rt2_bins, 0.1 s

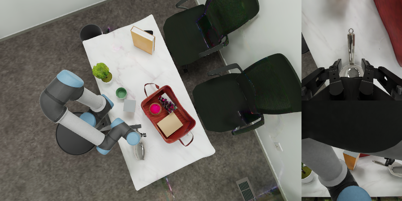R 252 -233 110, 1 0 -100, 95 -32 1, 48. Camera 383 -184 1508, 5 10 -99, 90 -43 0

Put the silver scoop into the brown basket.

0 128 128 123 128 128 128 111
